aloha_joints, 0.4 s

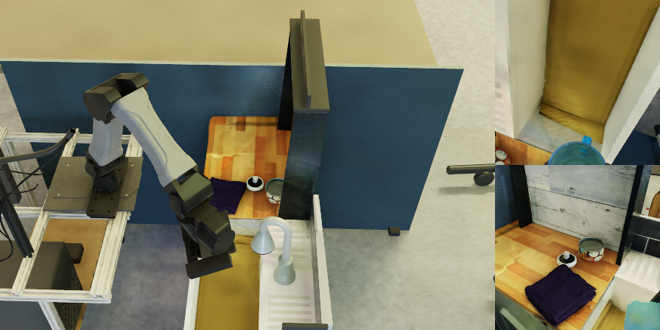R joints -44 112 75 -54 -18 33, 280 -162 161, 22 23 -95, -95 -19 -27, 55. Camera 379 -948 1184, -2 70 -71, 100 3 0
[-0.764, 1.950, 1.314, -0.934, -0.321, 0.584, 0.74]

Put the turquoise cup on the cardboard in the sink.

[-0.799, 2.056, 1.418, -1.022, -0.429, 0.591, 0.71]
